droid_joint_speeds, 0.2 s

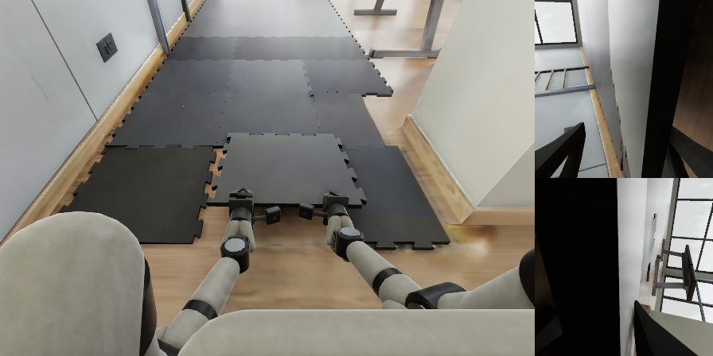R joints -2 2 -14 -59 -80 12 12, 622 -142 95, 95 -2 -32, 32 0 95, 23. L joints 10 11 -19 -86 -81 17 2, 588 133 125, 95 0 -30, -30 1 -95, 61. Torso joints 11. Base. Camera 64 60 750, 70 0 -71, 0 -100 0

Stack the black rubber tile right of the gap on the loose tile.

[0.03, 0.00, -0.03, -0.04, 0.00, 0.04, -0.05, 1.00, -0.12, -0.10, 0.02, 0.24, -0.01, -0.15, 0.22, 0.34, 0.000, 0.000, 0.000, 0.00]
